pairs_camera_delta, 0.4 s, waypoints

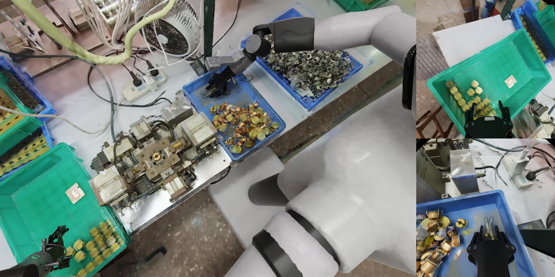R 12 -200 864, -61 45 65, -34 -89 30, 35. L -413 308 593, -23 16 96, -15 -98 13, 70. Camera 736, 0 -31 -95

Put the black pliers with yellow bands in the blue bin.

R: position x=+0 y=-3 z=-10 rotation rx=+0.0 ry=-0.1 rz=+0.1 grip=+3 | L: position x=+0 y=+0 z=-1 rotation rx=-0.3 ry=-0.1 rz=+0.2 grip=+1
